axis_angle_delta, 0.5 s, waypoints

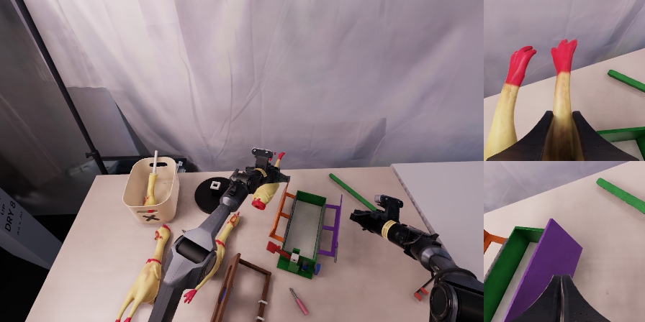R 389 -335 166, 79 24 -57, 0 -92 -40, 0. L 567 -80 198, 67 -53 -51, -51 -84 20, 15. Camera -63 51 894, 70 -1 -71, -3 -100 -2

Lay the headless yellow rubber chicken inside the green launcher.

right position: 0.0 0.0 0.0
left position: -5.4 -5.8 7.1; rotation: -0.55 -0.45 0.70 5.2; gripper: 0.0
